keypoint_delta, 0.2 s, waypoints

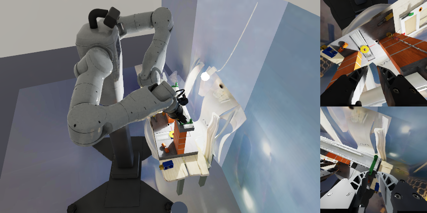R 104 737 678, 41 87 27, 52 2 -85, 23. L 45 830 852, 41 91 4, 24 -15 96, 23. Camera 1058, 0 69 73, 100 0 0

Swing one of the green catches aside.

R536505518513496495504496501 L505439529501500495503498504
